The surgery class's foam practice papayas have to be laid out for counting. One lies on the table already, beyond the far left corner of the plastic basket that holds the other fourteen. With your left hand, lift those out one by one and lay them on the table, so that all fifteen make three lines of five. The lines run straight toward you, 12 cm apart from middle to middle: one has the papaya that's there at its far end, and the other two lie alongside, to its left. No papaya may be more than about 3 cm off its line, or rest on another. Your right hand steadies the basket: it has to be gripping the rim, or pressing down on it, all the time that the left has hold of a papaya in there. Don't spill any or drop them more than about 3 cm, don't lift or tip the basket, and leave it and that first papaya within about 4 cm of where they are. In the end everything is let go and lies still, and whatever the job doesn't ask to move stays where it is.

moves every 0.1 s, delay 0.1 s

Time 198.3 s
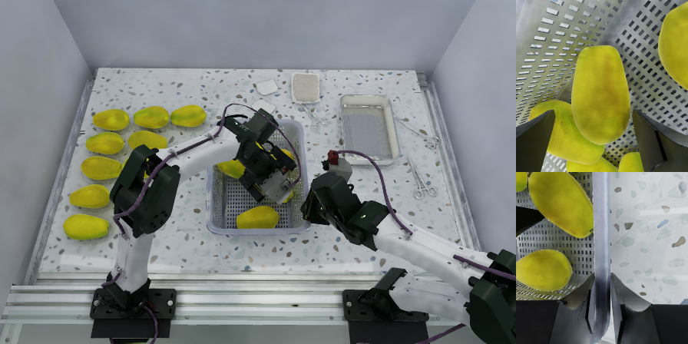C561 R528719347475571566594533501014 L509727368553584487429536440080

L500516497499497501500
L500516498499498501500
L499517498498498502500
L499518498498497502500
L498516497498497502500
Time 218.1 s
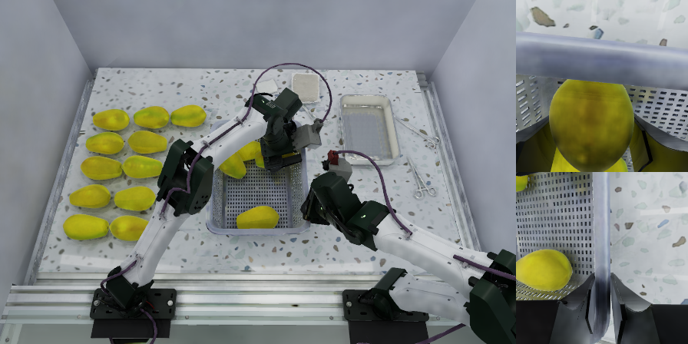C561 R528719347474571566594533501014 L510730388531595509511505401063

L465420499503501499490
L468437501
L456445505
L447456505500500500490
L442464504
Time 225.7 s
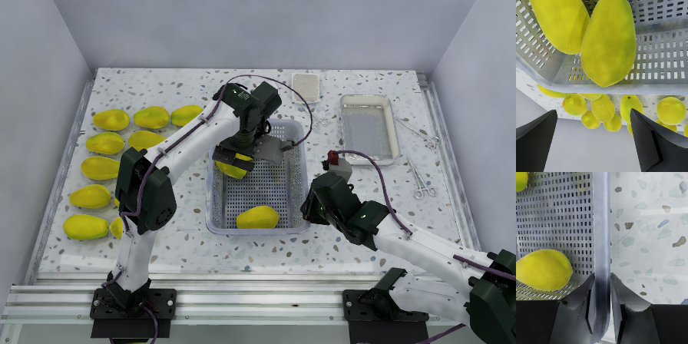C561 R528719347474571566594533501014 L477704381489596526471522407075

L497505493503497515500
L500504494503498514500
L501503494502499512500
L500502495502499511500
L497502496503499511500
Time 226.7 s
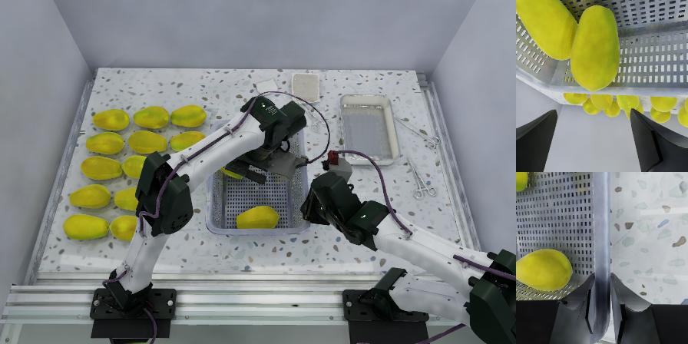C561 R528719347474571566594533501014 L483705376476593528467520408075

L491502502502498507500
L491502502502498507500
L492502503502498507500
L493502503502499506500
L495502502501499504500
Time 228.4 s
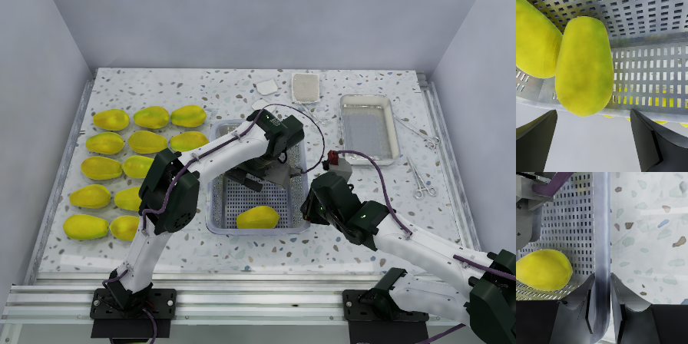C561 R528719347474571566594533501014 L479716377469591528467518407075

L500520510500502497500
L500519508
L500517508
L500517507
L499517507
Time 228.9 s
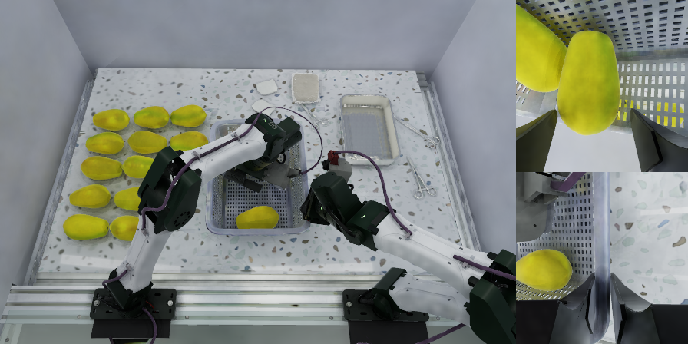C561 R528719347474571566594533501014 L479720379470591530466519408075

L498518506
L498516506
L498513505
L499510504
L499508503
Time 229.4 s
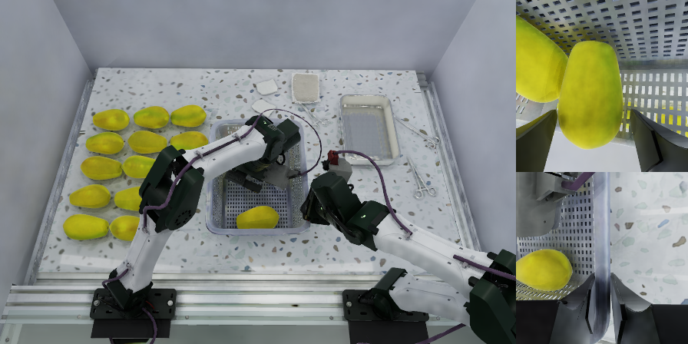C561 R528719347474571566594533501014 L479723380470591530466519408075

L498508503
L498508503
L499507502
L500505501
L501503500
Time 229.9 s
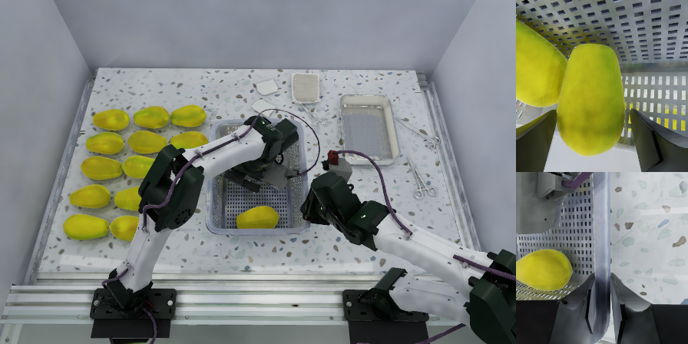C561 R528719347474571566594533501014 L478725381471591529466519408075

hold
hold
hold
hold
hold
L500499500500499500460
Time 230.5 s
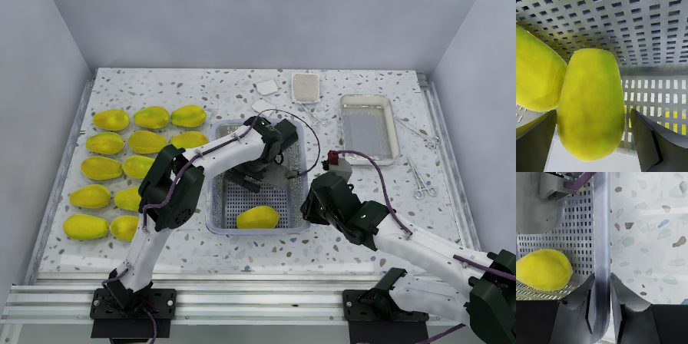C561 R528719347474571566594533501014 L479725381472592529465518408075

L500499500500499500461
L500499500500499500470
L500499500500500501470
L500499500500500501470
L500485498
L501471495
L496453493501499494490
L490440490501499488490
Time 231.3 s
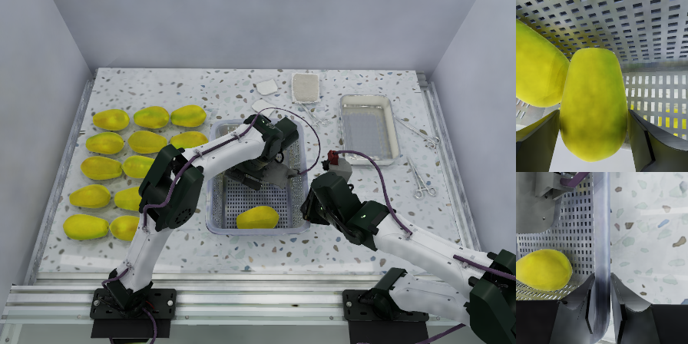C561 R528719347474571566594533501014 L479722381472592528465518408066

L477433486501498481490
L466425486502497476490
L454432486502498473490
L450444485501499473490
L454471485500501475490
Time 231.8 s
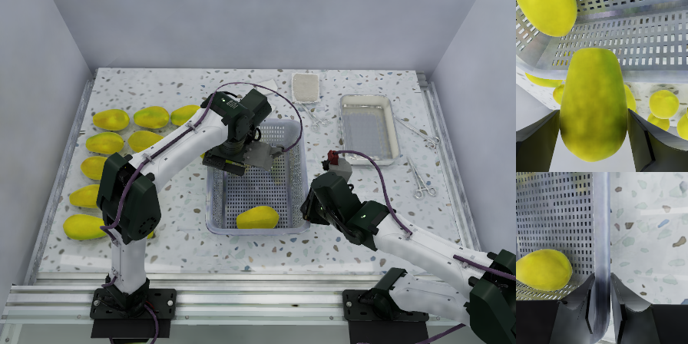C561 R528719347474571566594533501014 L464700376492596528478525406066

L462488488500503476490
L473499492501505479490
L481510498503505478490
L486516504505505477490
L489518506506505477490
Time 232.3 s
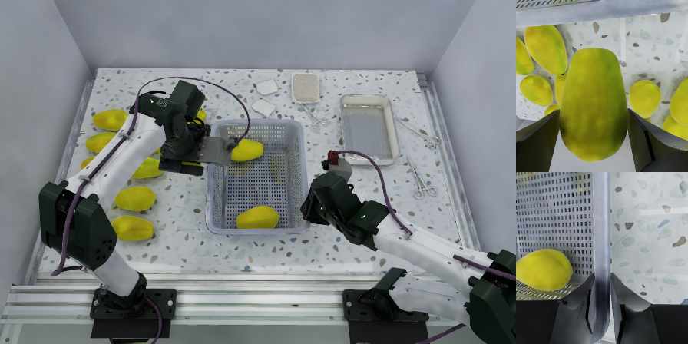C561 R528719347474571566594533501014 L446703371511597521487523403066

L496521512507504477490
L504523519509505476490
L509524520509505477490
L512527523509504476490
L514526526509504477490
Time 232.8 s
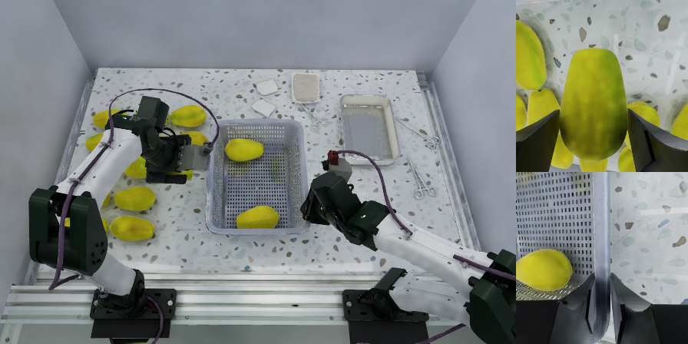C561 R528719347474571566594533501014 L440717372531593520495523403066

L515528526507504478490
L515518522507504483490
L515512520507504486490
L514507517508504488490
L513508515507503489490
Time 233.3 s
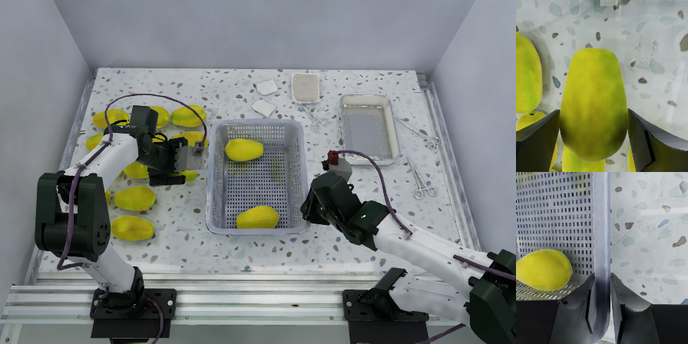C561 R528719347474571566594533501014 L441727377545587522499525403066

L510511512505502491490
L509507511505502492490
L509504511505503493490
L508502510505502494490
L508503509505502494490
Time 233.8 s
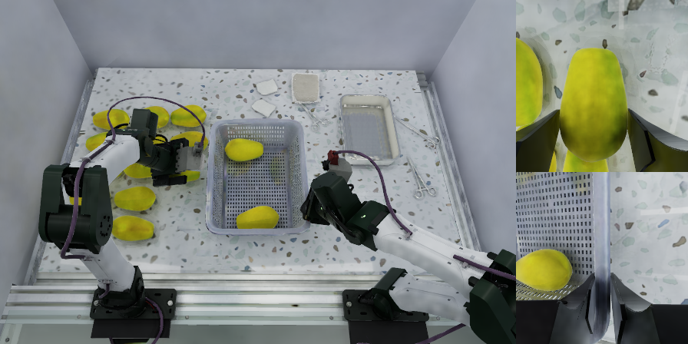C561 R528719347474571566594533501014 L442732379548585522500525403066

L508505508505502495490
L508505507504502495490
L507502506504502495490
L507499506504502495490
L507497505504502495490
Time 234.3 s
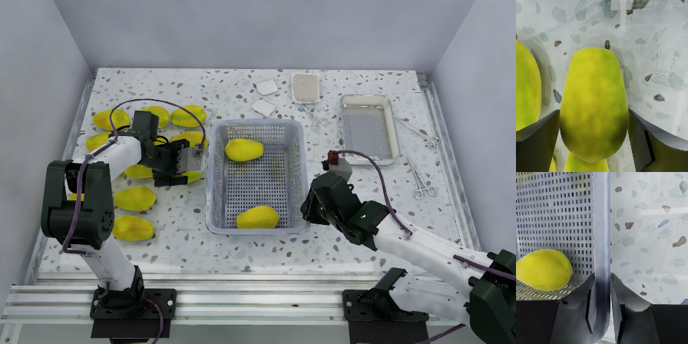C561 R528719347474571566594533501014 L442734380548584523500526404066

L507497504504502495490
L507497504503502495490
L507497503503502495490
L506497503503502496490
L505498502502502497490
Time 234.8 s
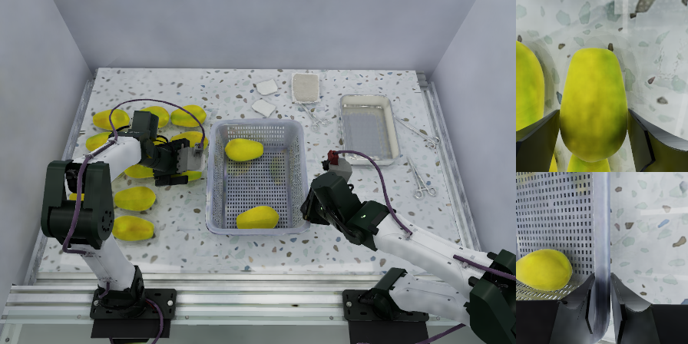C561 R528719347474571566594533501014 L443734381551583524500528404066

L503498502
L501498502
hold
hold
hold
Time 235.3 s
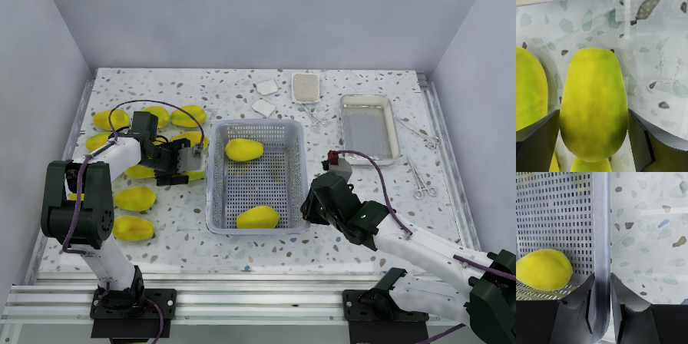C561 R528719347474571566594533501014 L444734381553581524499529404066

hold
L500499500500500501514
L500499500500500501513
L499499501500500501512
L500499500
L500499500
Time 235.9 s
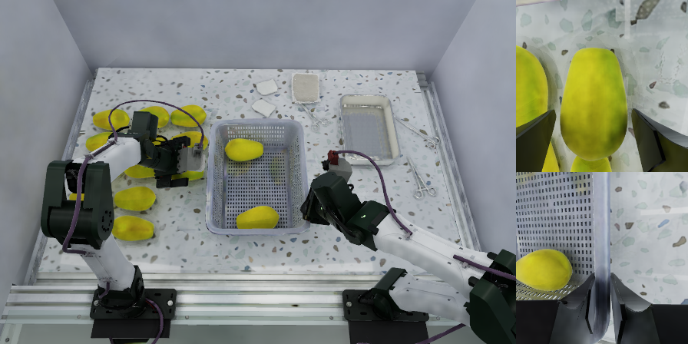C561 R528719347474571566594533501014 L444734381553581524499529404078

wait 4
L500486496
L500473492
L506454489503499501500
L513439488506499501500
L526436492508498502493
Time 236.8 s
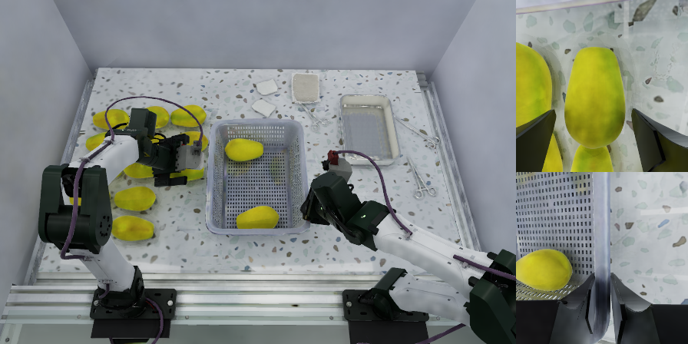C561 R528719347474571566594533501014 L444725380553581526499531405078

L537441495508497502493
L544455501506496502494
L546464505505494502500
L543473509505492502500
L540479512506491502500
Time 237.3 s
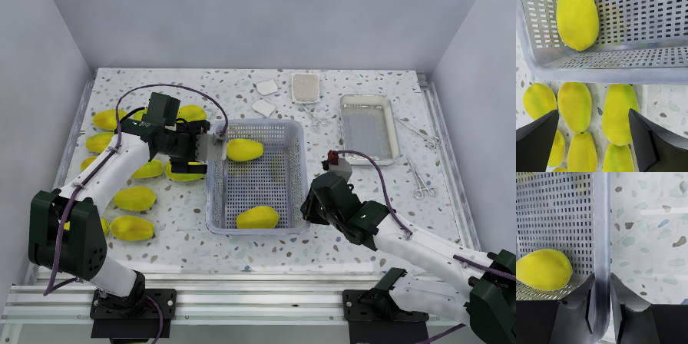C561 R528719347474571566594533501014 L461706380553578533495542409072

L534487514505491501500
L533502517506491501500
L532511519507491501500
L532516518508492500500
L523512516508493499500
